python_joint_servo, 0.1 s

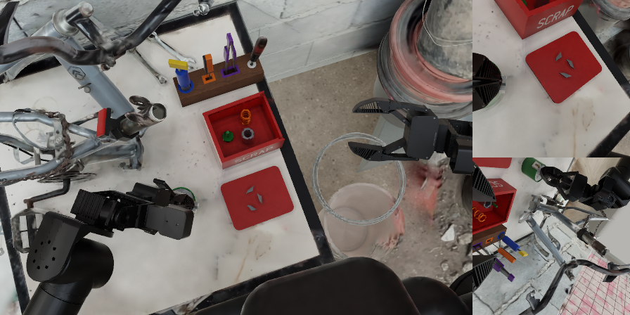R joints 66 -94 -18 -99 -15 -58 -6, 333 -234 210, 45 89 -13, 76 -30 57, 62. L joints -12 52 -33 -124 -20 9 -73, 321 107 73, -1 -50 -86, -82 49 -28, 0. Camera 160 53 1041, 22 -8 -97, -33 -94 0
right.servo_j([1.155, -1.643, -0.317, -1.731, -0.259, -1.009, -0.113])
right.gripper.move(0.062)
left.servo_j([-0.205, 0.907, -0.570, -2.166, -0.346, 0.151, -1.274])
left.gripper.move(0.000)

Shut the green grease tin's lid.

right.gripper.move(0.058)
left.servo_j([-0.205, 0.908, -0.568, -2.170, -0.345, 0.154, -1.278])
